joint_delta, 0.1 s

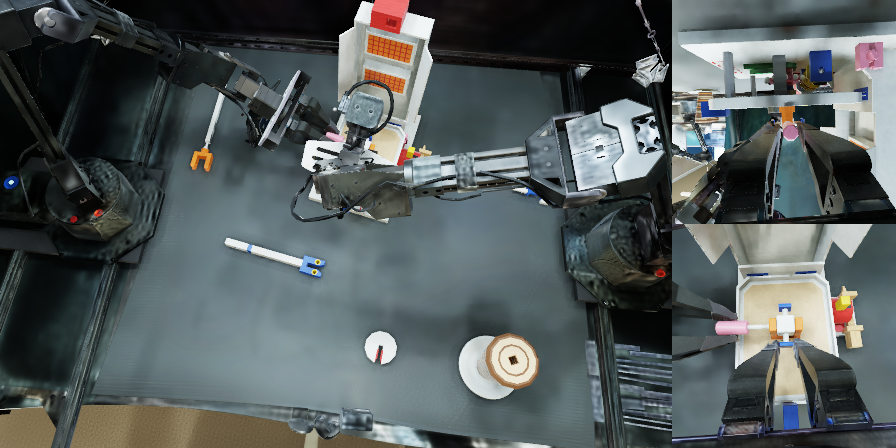R joints 3 36 -20 -41 89 115, 109 9 99, 68 -17 -71, -23 -97 0, 13. L joints 43 12 43 -99 47 -41, 149 62 93, -23 -86 -46, 97 -25 -1, 13. Camera -305 21 802, 38 2 -93, 9 -100 1

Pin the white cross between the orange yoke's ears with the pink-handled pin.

R501499503500498501487 L488503491495494493487
